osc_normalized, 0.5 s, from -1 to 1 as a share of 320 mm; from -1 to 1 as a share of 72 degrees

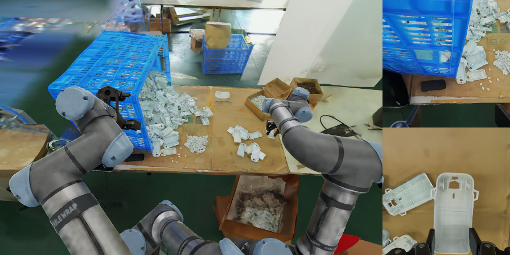R 647 -437 76, -13 17 -98, -9 -98 -16, 44. L 369 313 423, 47 0 -88, 1 -100 1, 88. Camera -61 47 982, 63 1 -78, 5 -100 2

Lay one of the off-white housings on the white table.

[-0.155, -0.405, -0.035, -0.075, -0.065, 0.067, 0.91, 0.000, 0.000, 0.000, 0.000, 0.000, 0.000, -1.00]
